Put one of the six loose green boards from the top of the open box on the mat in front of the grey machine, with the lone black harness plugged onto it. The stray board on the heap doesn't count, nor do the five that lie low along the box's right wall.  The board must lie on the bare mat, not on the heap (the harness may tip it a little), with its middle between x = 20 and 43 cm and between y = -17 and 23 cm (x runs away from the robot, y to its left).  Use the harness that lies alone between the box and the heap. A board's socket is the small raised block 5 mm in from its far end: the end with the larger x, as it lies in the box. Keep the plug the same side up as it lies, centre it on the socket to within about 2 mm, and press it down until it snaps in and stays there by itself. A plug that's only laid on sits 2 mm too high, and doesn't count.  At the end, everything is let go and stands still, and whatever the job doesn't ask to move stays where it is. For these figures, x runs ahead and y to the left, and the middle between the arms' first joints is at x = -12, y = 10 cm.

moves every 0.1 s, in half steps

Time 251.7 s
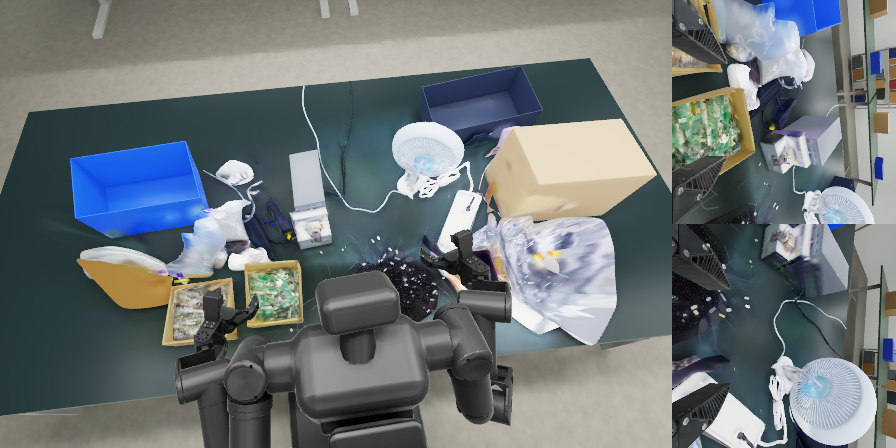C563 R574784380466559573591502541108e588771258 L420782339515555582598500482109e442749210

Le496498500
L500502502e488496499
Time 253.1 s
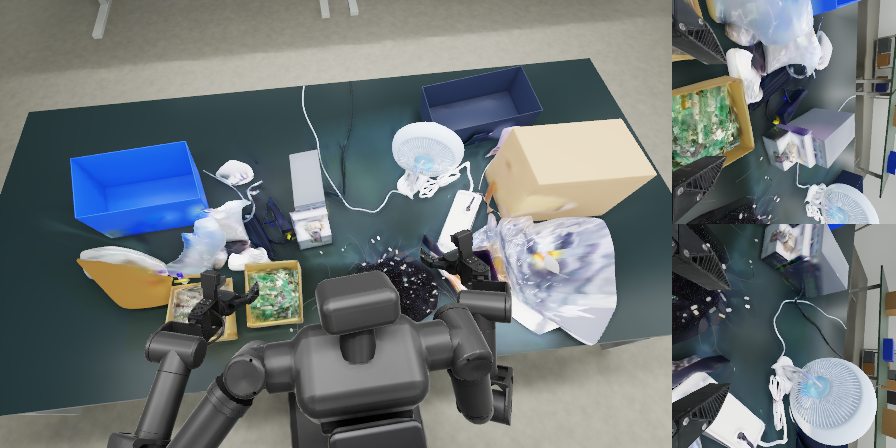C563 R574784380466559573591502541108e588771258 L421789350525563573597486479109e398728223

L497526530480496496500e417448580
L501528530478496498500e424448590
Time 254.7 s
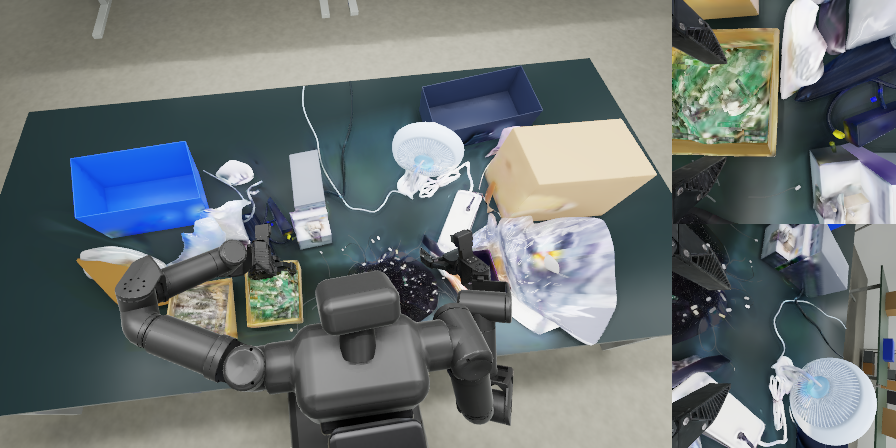C563 R574784380466559573591502541108e588771258 L443814359504599510599495512109e384709306

L536512484481500506500e529508549
L526510487485500506500e524506539
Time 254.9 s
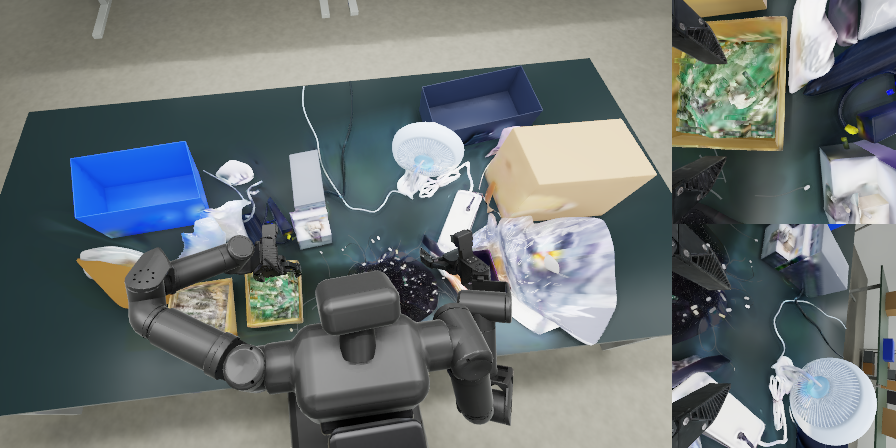C563 R574784380466559573591502541108e588771258 L446815357501600503599498513109e387710311

L521506492492500503500e517504526
L513504495496500502500e509502513
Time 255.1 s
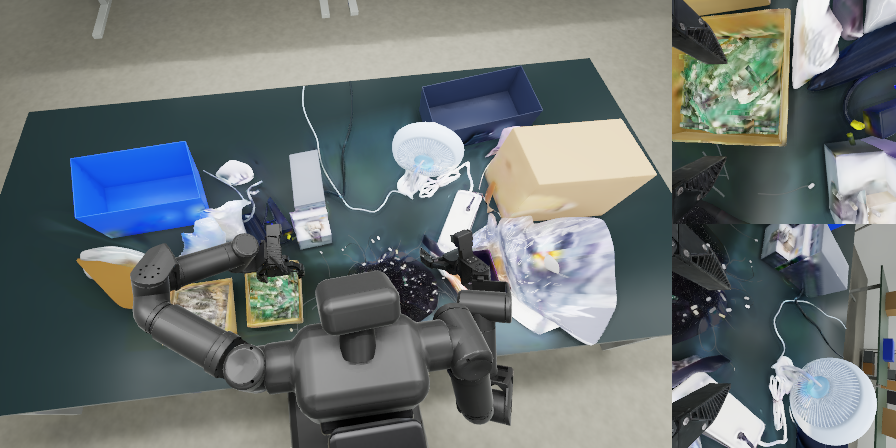C563 R574784380466559573591502541108e588771258 L448816356501600501599499512109e388710313

L504502496e503502506
hold
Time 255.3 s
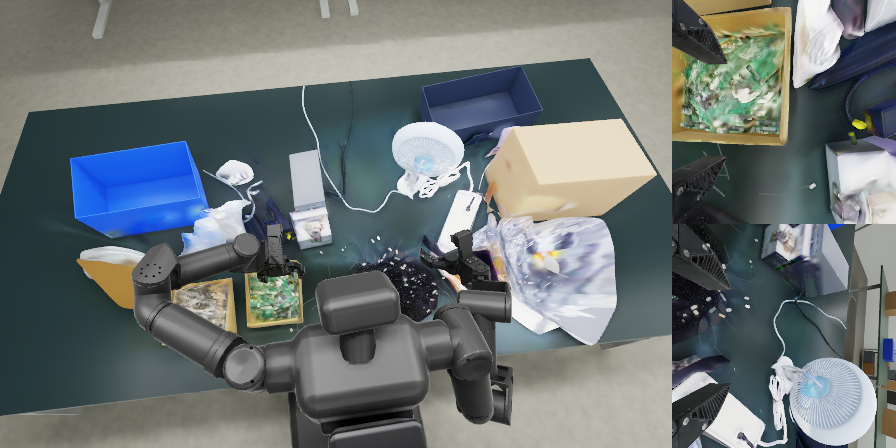C563 R574784380466559573591502541108e588771258 L448816356500600501599500512109e389710313

hold
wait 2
L500504500498500500460
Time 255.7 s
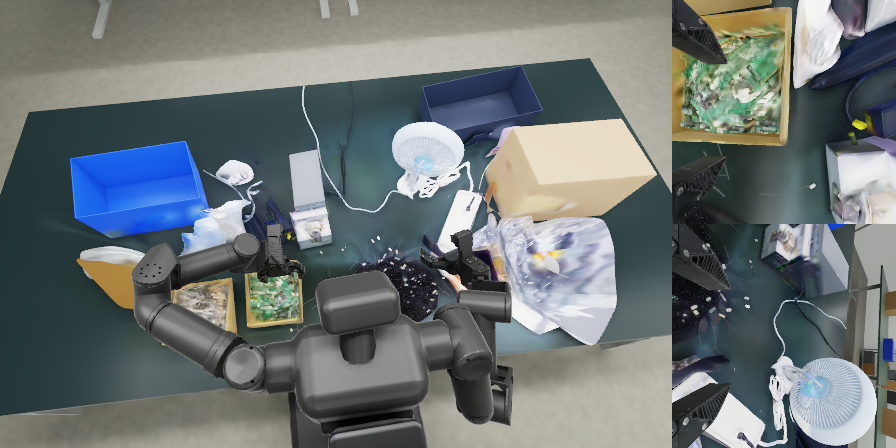C563 R574784380466559573591502541108e588771258 L448816356500600500599500513106e389710313

L500508500498502500460
L500510500500502500460
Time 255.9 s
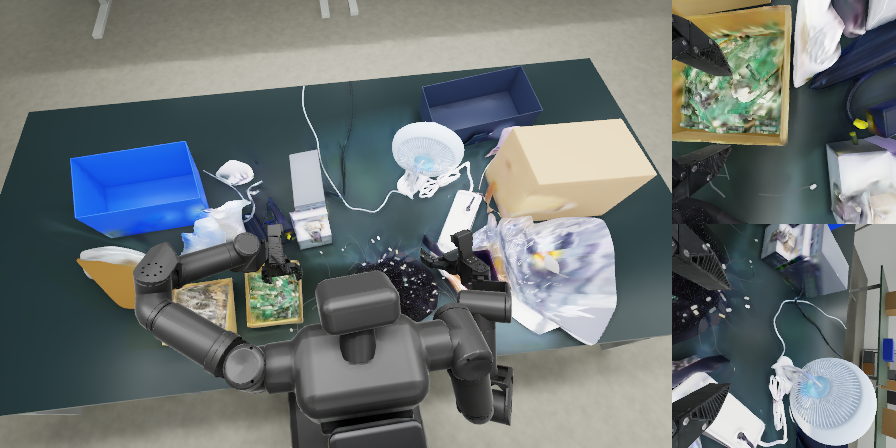C563 R574784380466559573591502541108e588771258 L448817356500600500599500512080e389711314

L500512500500502500460
L500512500500502500460
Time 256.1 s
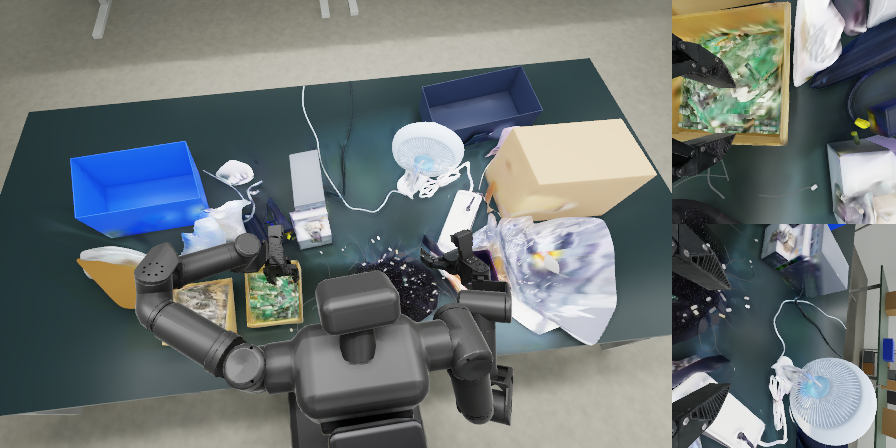C563 R574784380466559573591502541108e588771258 L448817356500600500599500512062e390711314

L500510502500504500466
L500510500500504500479
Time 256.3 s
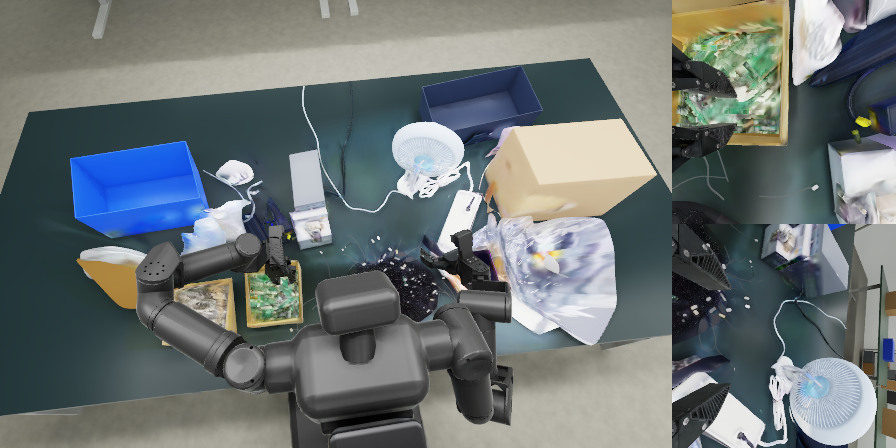C563 R574784380466559573591502541108e588771258 L448819356500600500599500510033e390711315

L500510502500502500492
L500510500
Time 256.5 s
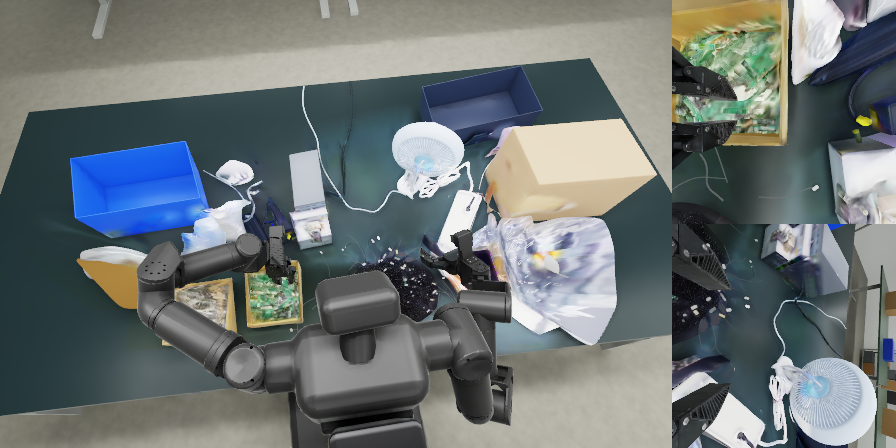C563 R574784380466559573591502541108e588771258 L449819356500600500600500510028e390712315

L500510500
L498512500
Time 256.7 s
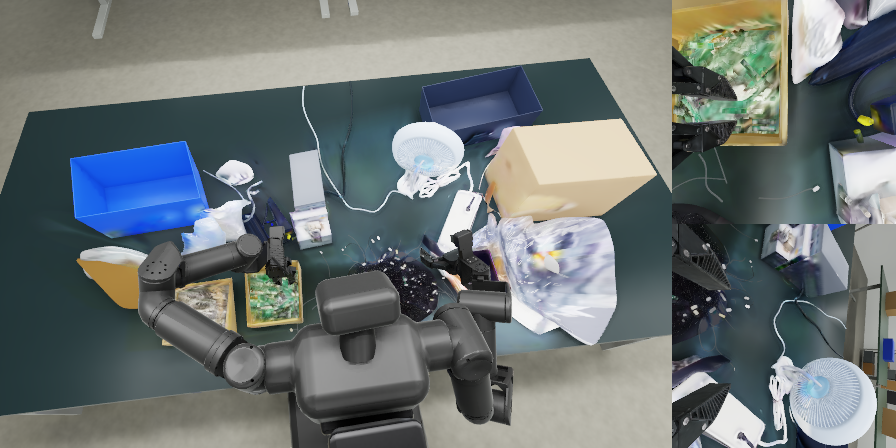C563 R574784380466559573591502541108e588771258 L449820356500600500600500510028e391712315

L498512502
L498510502
